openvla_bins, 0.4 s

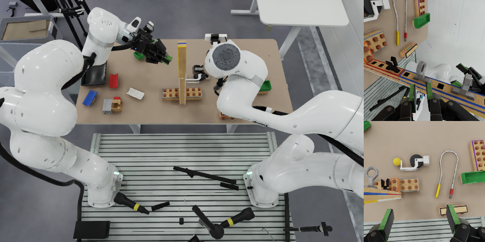R 117 -206 879, 0 -13 99, 100 -2 -1, 82. L -62 -272 950, 85 42 32, 48 -38 -79, 17. Camera 1043, -1 -41 -91

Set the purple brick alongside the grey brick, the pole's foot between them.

156 122 153 104 129 127 255 124 136 140 127 102 141 10
